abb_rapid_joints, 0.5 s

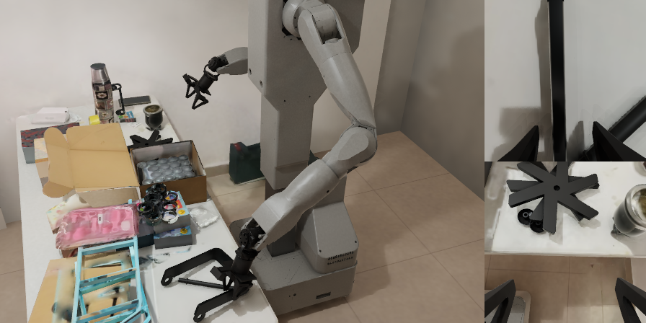R joints 44 -15 -17 126 -9 -45 9, 304 -386 211, 62 -6 -78, 4 -99 11, 89. L joints -8 51 -15 -70 66 34 -9, 446 610 38, 39 11 -92, 29 -96 0, 47. Torso joints -165. Base. Camera 795 1701 1334, -28 -78 -56, -94 33 0
T_ROB_R: MoveAbsJ [44.3,-14.9,-16.9,125.5,-8.8,-45.1,8.8], vmax, fine, tool0;
T_ROB_R: g_MoveTo 89.1;
T_ROB_L: MoveAbsJ [-8.4,51.0,-14.6,-70.5,66.1,33.9,-9.2], vmax, fine, tool0;
T_ROB_L: g_MoveTo 46.6;
Set_torso [-164.6];
Set_base [0.0,0.0,0.0];

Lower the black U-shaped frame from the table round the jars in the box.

T_ROB_L: MoveAbsJ [-8.4,51.1,-14.6,-70.5,66.5,33.9,-9.5], vmax, fine, tool0;
T_ROB_L: g_MoveTo 20.1;
